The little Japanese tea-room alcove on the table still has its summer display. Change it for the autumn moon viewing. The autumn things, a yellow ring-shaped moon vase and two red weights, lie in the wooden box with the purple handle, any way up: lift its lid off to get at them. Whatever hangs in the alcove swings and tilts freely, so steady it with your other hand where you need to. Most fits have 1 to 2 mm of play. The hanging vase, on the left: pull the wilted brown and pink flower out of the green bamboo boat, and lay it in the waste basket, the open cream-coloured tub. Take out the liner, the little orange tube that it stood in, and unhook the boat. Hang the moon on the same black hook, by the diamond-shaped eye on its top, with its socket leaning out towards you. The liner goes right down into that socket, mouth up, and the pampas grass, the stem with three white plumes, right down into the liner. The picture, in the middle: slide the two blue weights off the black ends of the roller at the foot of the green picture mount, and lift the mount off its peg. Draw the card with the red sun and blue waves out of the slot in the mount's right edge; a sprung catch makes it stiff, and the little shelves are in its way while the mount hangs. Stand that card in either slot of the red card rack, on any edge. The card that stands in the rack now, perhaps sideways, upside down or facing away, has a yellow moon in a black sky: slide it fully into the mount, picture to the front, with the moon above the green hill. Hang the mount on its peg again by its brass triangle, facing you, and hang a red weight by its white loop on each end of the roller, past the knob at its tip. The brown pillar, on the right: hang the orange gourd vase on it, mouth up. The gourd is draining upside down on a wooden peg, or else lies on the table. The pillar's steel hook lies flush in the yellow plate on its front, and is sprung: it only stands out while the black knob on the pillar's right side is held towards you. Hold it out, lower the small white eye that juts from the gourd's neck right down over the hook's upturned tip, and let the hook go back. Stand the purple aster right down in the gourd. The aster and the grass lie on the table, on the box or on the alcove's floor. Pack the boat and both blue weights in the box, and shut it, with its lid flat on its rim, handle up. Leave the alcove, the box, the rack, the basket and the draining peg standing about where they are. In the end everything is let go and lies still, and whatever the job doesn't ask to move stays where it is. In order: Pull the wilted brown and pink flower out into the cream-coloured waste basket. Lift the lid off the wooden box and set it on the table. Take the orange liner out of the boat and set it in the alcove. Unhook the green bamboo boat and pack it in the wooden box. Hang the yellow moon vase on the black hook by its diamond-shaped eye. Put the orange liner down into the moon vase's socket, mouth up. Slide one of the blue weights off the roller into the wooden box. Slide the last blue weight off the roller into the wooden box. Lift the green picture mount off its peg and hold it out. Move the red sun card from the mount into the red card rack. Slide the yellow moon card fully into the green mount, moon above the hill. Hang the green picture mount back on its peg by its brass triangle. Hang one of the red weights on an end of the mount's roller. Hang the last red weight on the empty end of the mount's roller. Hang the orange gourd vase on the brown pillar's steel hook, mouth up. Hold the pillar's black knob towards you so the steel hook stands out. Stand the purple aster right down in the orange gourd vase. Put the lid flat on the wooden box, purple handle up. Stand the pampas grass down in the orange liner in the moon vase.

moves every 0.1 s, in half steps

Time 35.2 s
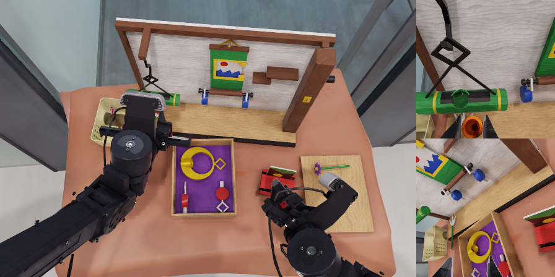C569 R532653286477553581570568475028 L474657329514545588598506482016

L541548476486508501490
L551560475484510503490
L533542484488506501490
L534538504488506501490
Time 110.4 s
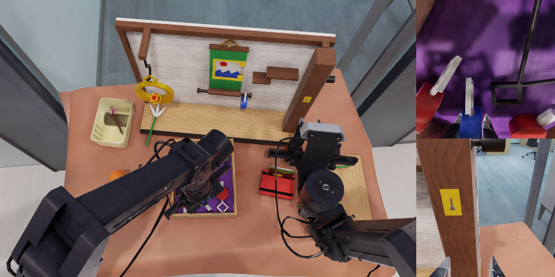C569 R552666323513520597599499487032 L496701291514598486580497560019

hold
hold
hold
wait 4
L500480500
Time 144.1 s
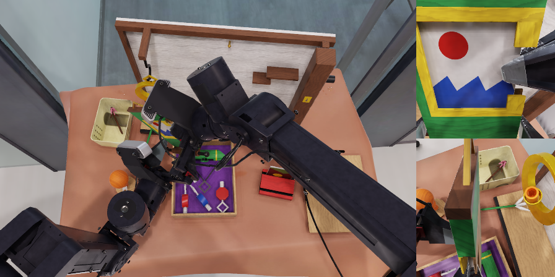C569 R484651314445580525537496593003 L484665315545513588578445469072

R502502502
hold
R502502502500500498506
R508496498
R514492495
R518488493
R520486493
R520486491 L496500502
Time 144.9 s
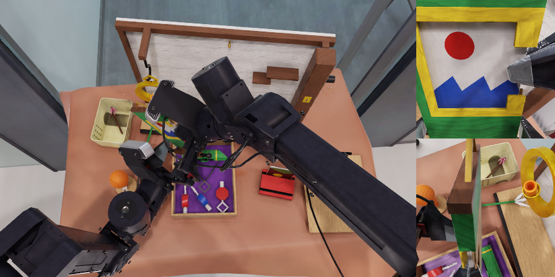C569 R486650313446581525537497593003 L486665314547512587576445466072

R520484491 L494502502
R522482493 L490504503498494502490
R522482491 L488506503498492502490
R524482491 L490508503498494502490
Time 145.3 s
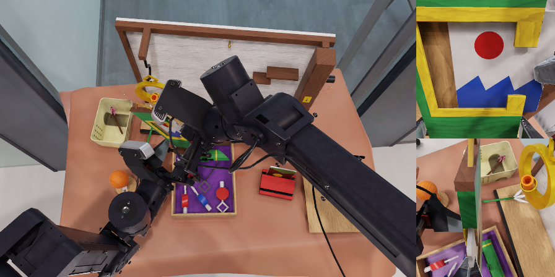C569 R489648312446580525537497593003 L485665314546512588578446467072

R520484493 L496502502
R520484493
R522484493
R522484493
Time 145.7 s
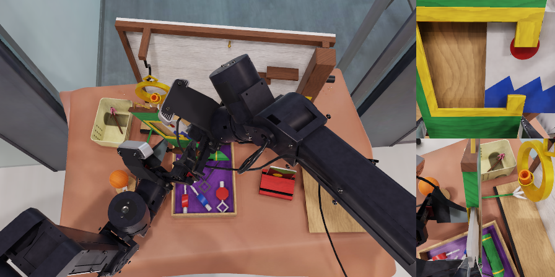C569 R492645311446580524537497593003 L485665314545513588578446468072

R522484493
R522484493
R522484493
R520484493
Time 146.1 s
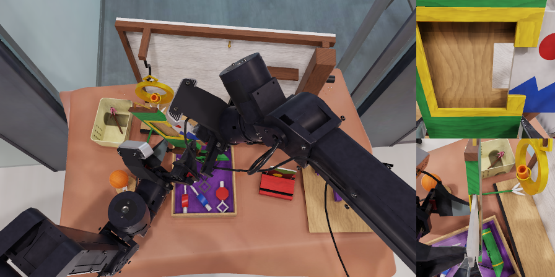C569 R495643309446580524537497593003 L485665314545513588578446468072

R520484493
R520484493
R516484491 L508498496
R508490490 L510498497
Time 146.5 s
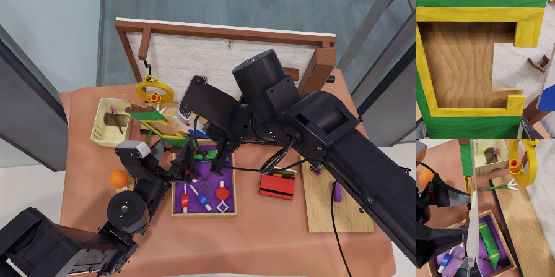C569 R499641309447581526538496592003 L483665315543513589579446470072

R502494492 L510498497
R498498494 L508498496
R496496494 L504496498
R496496494
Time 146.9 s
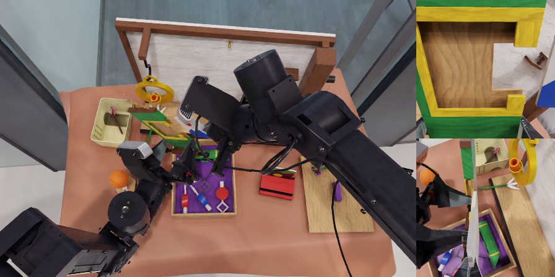C569 R499641309447581526538496592003 L484665314544513589578446469072

R496496494
R496496494
R496496496
R498498496
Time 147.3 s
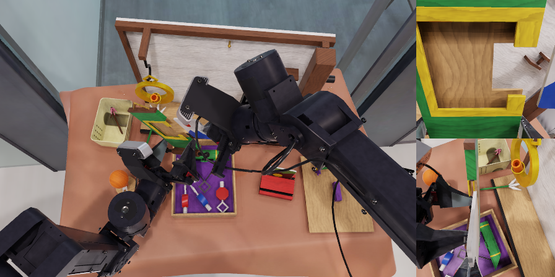C569 R499640308446581525537496593003 L484665314544513589578446469072

hold
hold
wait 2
R527494489497498488490
R555488479491496476497
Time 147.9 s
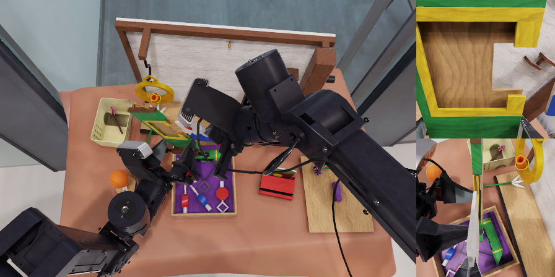C569 R501639307449583522535497593003 L484665315544513589578446469072

R549490484495498478498
R555508483493500476498
R565518479492498470498
R559512483493498474498
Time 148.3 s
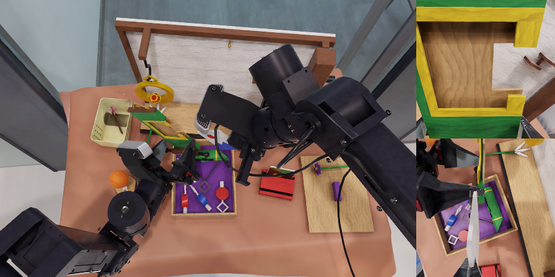C569 R511639303461591517533496594003 L484665315544513589578446469072

R557524483495498474498
R559538481494496470498
R551536485493496474498
R549544486491496472498
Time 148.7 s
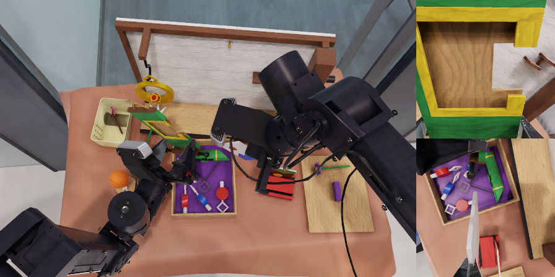C569 R520644300475596513530495595003 L484665315544513589578446469072

R549556486492496468498
R541552488491498472498
R539556490491498472498
R541562488492496470498
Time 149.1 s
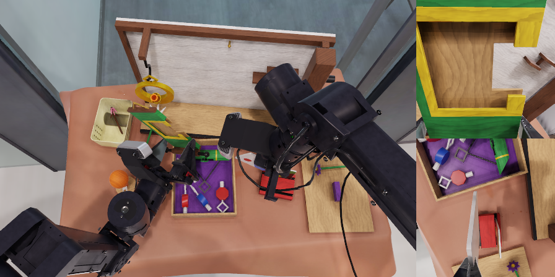C569 R526653298490599507527495596003 L484665315544513589578446469072

R537556490491496472498
R534556492491496472498
R537564490492496468498
R533556490493496472498
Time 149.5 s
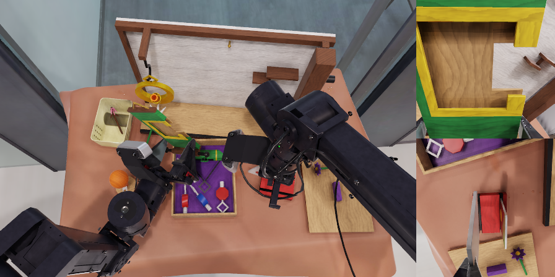C569 R531662296505600502524497597003 L484665315544513589578446469072

R530554494493496472498
R528554495493496472498
R528558493493496472498
R522548495495498476498
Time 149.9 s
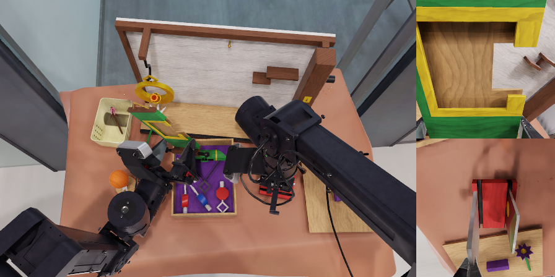C569 R535673294521598498521498598003 L484665315544513589578446469072

R518538499497498480498
R514532499497498484498
R514526499497498486498
R512522497497500486498
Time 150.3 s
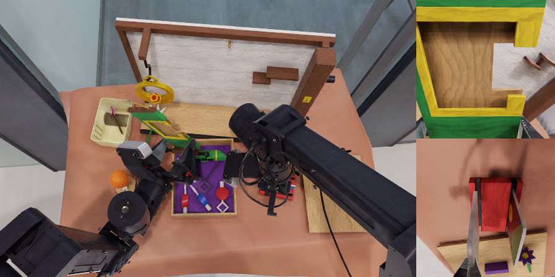C569 R536679294528596496519498598003 L484665315544513589578446469072

R512520497497500486498
R512516497497500488498
R512514499499500490498
R510516501500500492498
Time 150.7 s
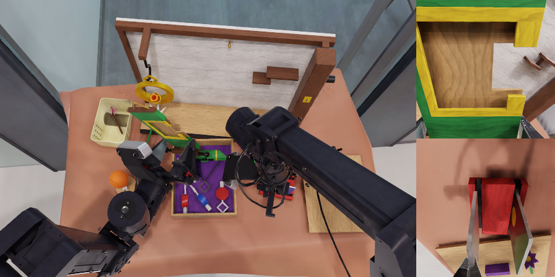C569 R536682294531595495519499598003 L484665315544513589578446469072

R508514500500500494498
R508510498500500494498
R508504498
R510504497498500494498
